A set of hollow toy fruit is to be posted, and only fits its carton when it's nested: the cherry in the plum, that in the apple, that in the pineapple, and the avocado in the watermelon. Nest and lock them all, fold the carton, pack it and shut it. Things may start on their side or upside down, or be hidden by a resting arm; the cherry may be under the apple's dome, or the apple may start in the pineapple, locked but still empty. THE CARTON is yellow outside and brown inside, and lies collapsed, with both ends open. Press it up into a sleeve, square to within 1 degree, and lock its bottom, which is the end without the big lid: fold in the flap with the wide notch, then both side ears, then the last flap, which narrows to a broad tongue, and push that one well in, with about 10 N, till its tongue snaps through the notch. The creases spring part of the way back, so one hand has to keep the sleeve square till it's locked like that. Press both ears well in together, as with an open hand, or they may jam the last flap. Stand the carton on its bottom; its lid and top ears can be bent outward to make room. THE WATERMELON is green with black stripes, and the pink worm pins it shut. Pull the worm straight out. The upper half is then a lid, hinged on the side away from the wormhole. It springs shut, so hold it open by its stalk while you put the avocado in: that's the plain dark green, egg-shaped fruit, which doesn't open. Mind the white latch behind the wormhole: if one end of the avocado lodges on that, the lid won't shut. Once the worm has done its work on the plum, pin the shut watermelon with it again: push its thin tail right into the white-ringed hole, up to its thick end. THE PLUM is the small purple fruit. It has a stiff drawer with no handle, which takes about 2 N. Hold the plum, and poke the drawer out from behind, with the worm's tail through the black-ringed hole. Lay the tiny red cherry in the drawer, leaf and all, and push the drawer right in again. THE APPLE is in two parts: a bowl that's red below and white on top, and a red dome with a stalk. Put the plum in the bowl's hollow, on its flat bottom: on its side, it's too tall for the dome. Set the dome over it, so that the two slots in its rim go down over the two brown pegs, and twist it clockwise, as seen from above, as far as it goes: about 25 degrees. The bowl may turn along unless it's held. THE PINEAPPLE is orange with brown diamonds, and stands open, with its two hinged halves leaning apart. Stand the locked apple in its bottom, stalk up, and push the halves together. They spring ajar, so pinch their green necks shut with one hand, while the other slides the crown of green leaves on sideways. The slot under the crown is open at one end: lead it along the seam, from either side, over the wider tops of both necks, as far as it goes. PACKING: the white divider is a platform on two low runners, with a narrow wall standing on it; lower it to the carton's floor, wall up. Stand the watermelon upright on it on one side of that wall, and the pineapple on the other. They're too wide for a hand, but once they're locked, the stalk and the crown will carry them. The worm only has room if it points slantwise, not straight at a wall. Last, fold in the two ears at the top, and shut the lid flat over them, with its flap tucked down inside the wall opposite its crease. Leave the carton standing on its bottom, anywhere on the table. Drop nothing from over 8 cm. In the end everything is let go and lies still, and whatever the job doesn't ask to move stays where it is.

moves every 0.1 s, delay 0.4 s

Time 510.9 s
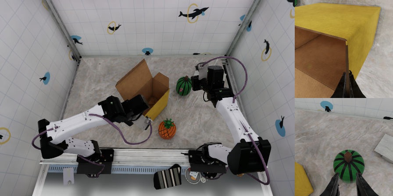C559 R561676389477557579597506524021 L484681339515587547444547431002

R540495535500521499500
R541495535500521498500
R541497533500521498500
R541500533499521498509
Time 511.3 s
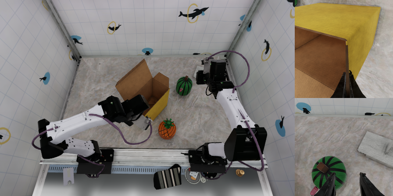C559 R570678396490560579599505509030 L484681339515587547444547431002

R539501530498520498509
R536500527498519498500
R530500521498517498500
R526500516498515499500
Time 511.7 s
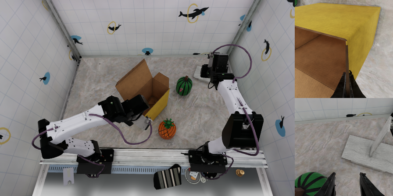C559 R582680407505563578599503490032 L484681339515587547444547431002

R523501514498513499500
R521501512499512499500
R519502511499511499500
R516501510499510499500
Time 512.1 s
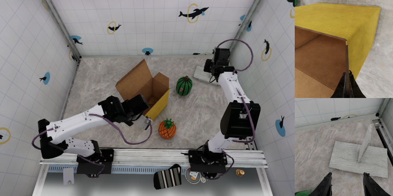C559 R590681414516564575598502478038 L484681339515587547444547431002

R516500511499509498500
R516500510499509498500
R516501510499509498500
R514501508499509499500
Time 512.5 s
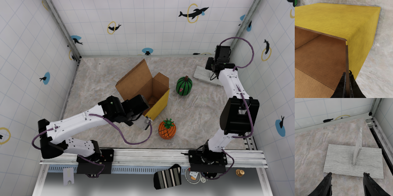C559 R595682417522566572595501470038 L484681339515587547444547431002

R511500507500507499500
R509500505500506499500
R509499504500506499500
R508499504500506499500
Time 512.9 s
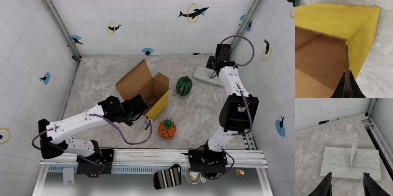C559 R597682419525566571594500467038 L484681339515587547444547431002

R508499504500506499500
R507500504500505499500
R505501502500503499500
R502501501
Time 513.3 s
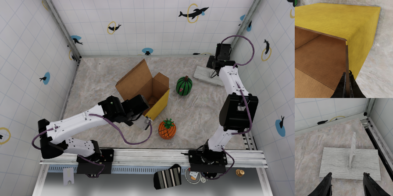C559 R598682420526567570594501465038 L484681339515587547444547431002

hold
hold
hold
hold
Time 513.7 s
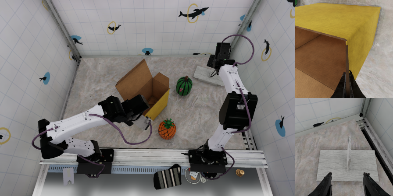C559 R600682421529566569592500461038 L484681339515587547444547431002

R505503511
R511507520501500500500
R510507518
R508510516
R505506517503498500500
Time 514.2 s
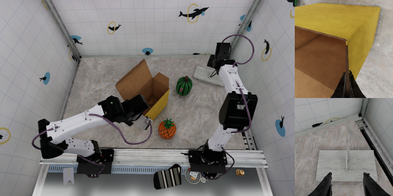C559 R600682421530566569592499461038 L484681339515587547444547431002

R505504520504498500500
R505505520504498500500
R503504517504497500500
R500499514504497500500
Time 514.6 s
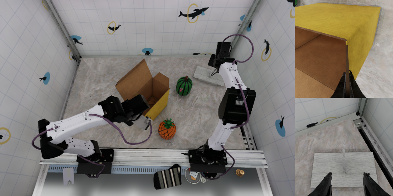C559 R604686425531568566591499458038 L484681339515587547444547431002

R499497512504496500500
R499497513504496500500
R500500513503496500500
R500502513503497500500
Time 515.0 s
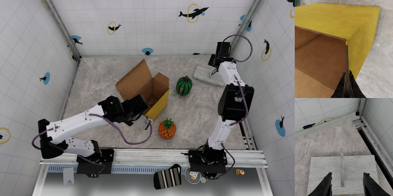C559 R606690428532568566590498457038 L484681339515587547444547431002

R500503512503496500500
R499501511503496500500
R498497509503496500500
R498496508503496500500
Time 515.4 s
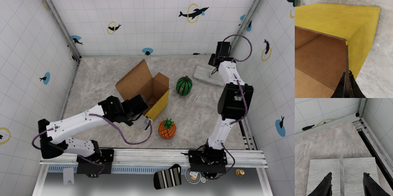C559 R607691430533568566590499457038 L484681339515587547444547431002

R497495508503496500500
R497495507503496500500
R497496507503496500500
R497497506503497500500
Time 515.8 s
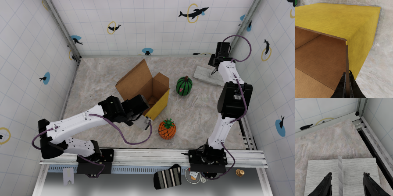C559 R608693431533568565590498457038 L484681339515587547444547431002

R498498504502498500500
R498500503
R499501501
hold
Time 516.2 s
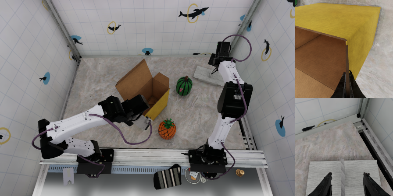C559 R607692432532567567591499458038 L484681339515587547444547431002

hold
hold
hold
R500501499500500500482
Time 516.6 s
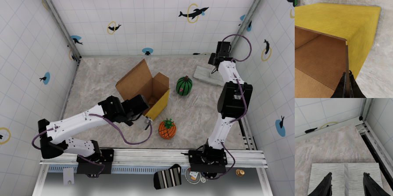C559 R607692433531566569591500460038 L484681339515587547444547431002

R500501499500500500482
R500501499500500500490
hold
hold
hold
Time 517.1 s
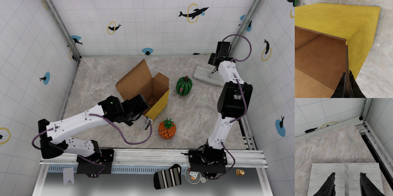C559 R607692433531566569592500460026 L484681339515587547444547431002

R499506495497500500479
R498510490494500501479
R499499490494500501494
R499487491494500501500
R498473493496499501500
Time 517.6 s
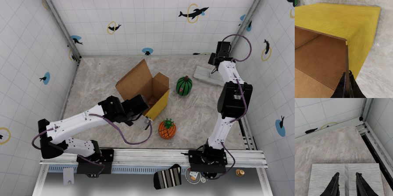C559 R607691434531566569592500460013 L484681339515587547444547431002

R498461497499499500500
R497451489501496500497
R495445478501494500497
R491441463500491500497
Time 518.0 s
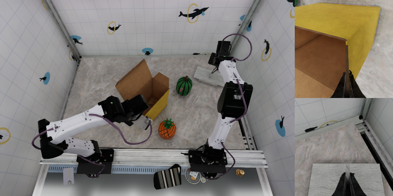C559 R607690433530567567592499460004 L484681339515587547444547431002

R489427453501489500497
R490432463504491499497
R488431462504490499497
R486438458502489500497
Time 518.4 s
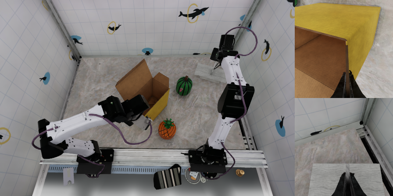C559 R606682433528567568593500462004 L484681339515587547444547431002

R483439451499487500497
R481433444500486500497
R484445455501489500497
R476453451501487500497
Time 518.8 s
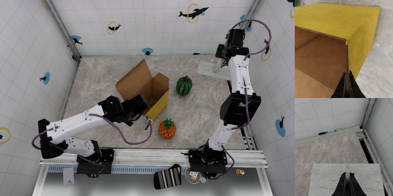C559 R605665424523566572595500470004 L484681339515587547444547431002

R469460447499486500497
R463467446498483501497
R460467447500482501497
R459471449501481501497
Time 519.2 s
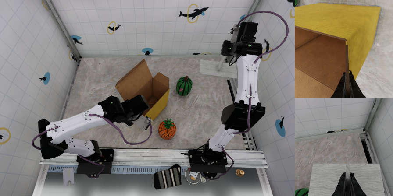C559 R601648412514565574598500481004 L484681339515587547444547431002

R455478452501480500497
R453486455500480500497
R452493456500481501497
R465497466499486501497
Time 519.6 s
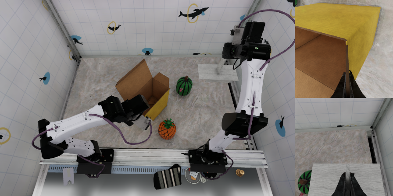C559 R594641400504567574600500494004 L484681339515587547444547431002

R467498467499487501497
R466497466500486501497
R459498460499484501497
R468495466500487501497
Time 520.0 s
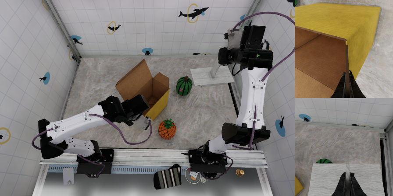C559 R582636390492566575599499512004 L484681339515587547444547431002

R468494465500487501497
R467497464500487501497
R460500460498484501497
R470499466499488501497
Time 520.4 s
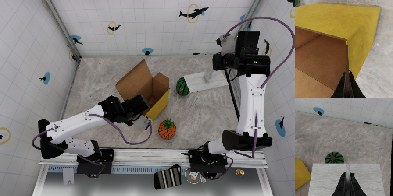C559 R573637383482566573597500524004 L484681339515587547444547431002

R472497465499488501497
R470499464499487501497
R463500459499485501497
R474500465499489501497
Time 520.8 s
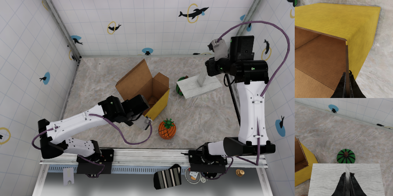C559 R563636376473566570593499536004 L484681339515587547444547431002

R475499465499490501497
R474499465499490501497
R467501461498487501497
R480501468498492501497
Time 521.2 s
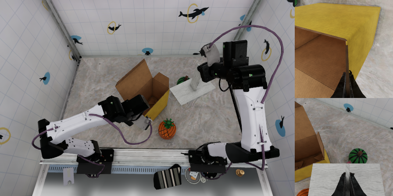C559 R553636368464566566587499549004 L484681339515587547444547431002

R483500469498494500497
R483501470499494500497
R480501468499492500497
R485500471499494500497
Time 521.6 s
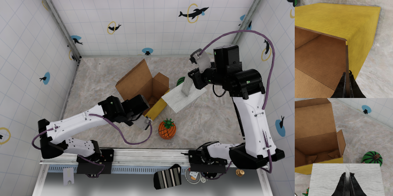C559 R541635360453565560579500562004 L484681339515587547444547431002

R491499477499497500497
R494499480499498500497
R496499482499499500497
R498499484499500500497
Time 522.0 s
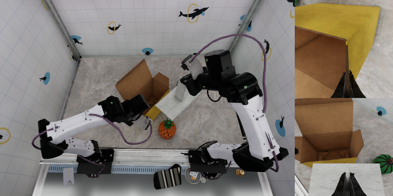C559 R533636353447566554571500570004 L484681339515587547444547431002

R500499485500500500497
R501499486500500500497
R501498487
R501498487500500501497
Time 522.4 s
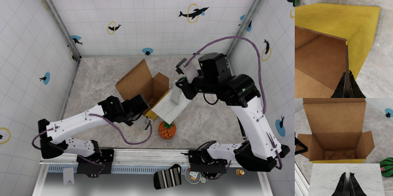C559 R528636349444566550567500574004 L484681339515587547444547431002

R503498488
R505498490
R506498492
R507497493
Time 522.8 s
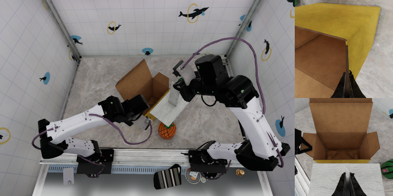C559 R526636346443566549565500576004 L484681339515587547444547431002

R507497493
R507497493
R506498493
R504499496
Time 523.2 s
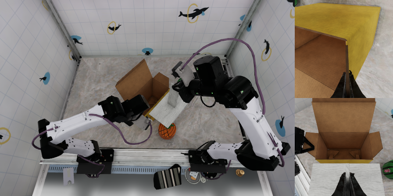C559 R525636346442566548564500577004 L484681339515587547444547431002

R502502498
R500503500
R500503500
R499502500
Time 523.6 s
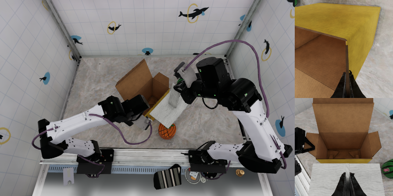C559 R526635344442565550565500576004 L484681339515587547444547431002

hold
hold
hold
hold
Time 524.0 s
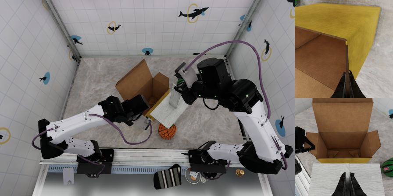C559 R527635344443565550566500575004 L484681339515587547444547431002

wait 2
R489500510
R480499519
R472498524500500499497
R469492526
R469486525503500503497
R471484526504501504497
R470484527504501504497
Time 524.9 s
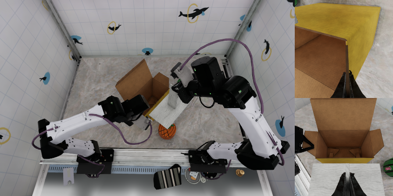C559 R523638346445569547565501576004 L484681339515587547444547431002

R468486527504500503497
R470486525504500503497
R472487523504500504497
R478489519503501503497
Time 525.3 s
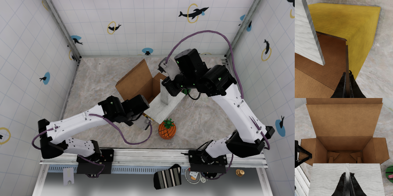C559 R514640354447572544565501576004 L484681339515587547444547431002

R481489516503501503497
R481488515504501504497
R483490514504500504497
R487490511504500504497
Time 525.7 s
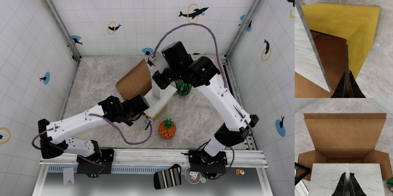C559 R505639361447572544564500577004 L484681339515587547444547431002

R487489512504500505497
R487488511505500505497
R488487511505500506497
R491490508505500505497
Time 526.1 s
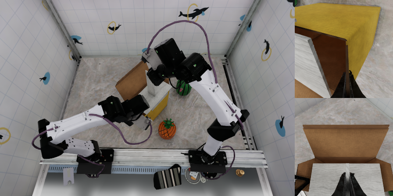C559 R499640365446571545564500577004 L484681339515587547444547431002

R494492505504500504497
R496496504503500503497
R498499502
R499498501502500502497
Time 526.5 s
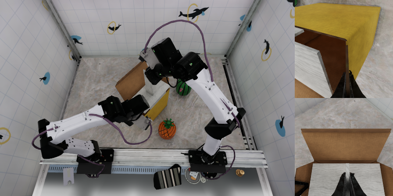C559 R497640367446571545564500577004 L484681339515587547444547431002

R500491500503500503497
R501486499504500504497
R501486499504500504497
R501486499504500504497
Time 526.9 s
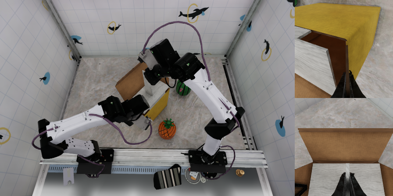C559 R496643368447572544564501577004 L484681339515587546444546431002

R501486499504500504497
R501486499504500504497
R501486499504500504497
R501488500504500503497
R500493500502500502497
R499498501
R499502501
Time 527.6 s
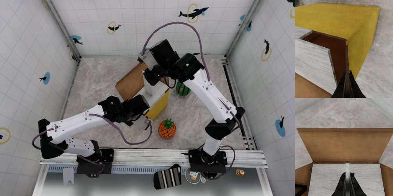C559 R496643368446571545564501577004 L484681339515587546444546431002

R499502501
R499502501
R499502501
R499502501
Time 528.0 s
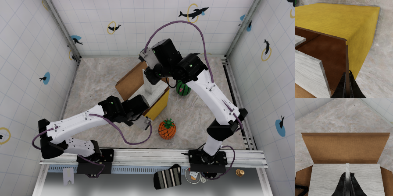C559 R496640367444569547564500577004 L484681339515587546444546431002

R499502501
R499502501
R499502501
R499502501
R497503502501500501497
R494504503502500502497
R494508502
R497507500
R500502499503500503497
R502498498504501504497
R500493500505501505497
R498491502506500507497
